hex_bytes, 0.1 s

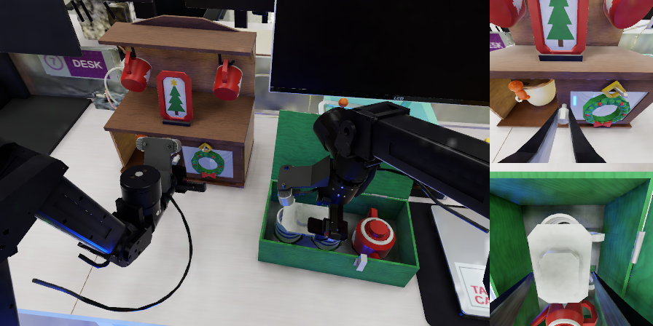R 143 538 364, -17 99 3, 20 1 98, 82. L -149 526 503, 16 21 97, 99 0 -16, 16. Camera 607, 0 72 69, 100 0 0

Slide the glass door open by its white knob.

7FB7FE78F7EA8118780D6801769803800800800EBA
